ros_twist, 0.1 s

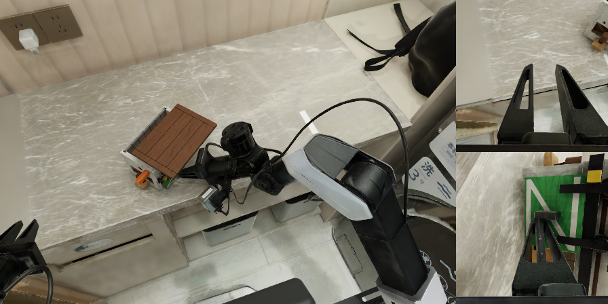R 427 9 32, 34 86 -39, 32 28 91, 0. L 326 281 192, 85 -15 -50, -18 -98 0, 22. Camera 81 10 675, 49 -16 -85, -31 -95 0

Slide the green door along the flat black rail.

right_twist: {linear: {x: -0.061, y: -0.094, z: 0.001}, angular: {x: 0.00, y: 0.03, z: 0.01}}
right_gripper: {position: 0.000}
left_twist: {linear: {x: 0.000, y: 0.000, z: 0.000}, angular: {x: 0.00, y: 0.00, z: 0.00}}
left_gripper: {position: 0.022}
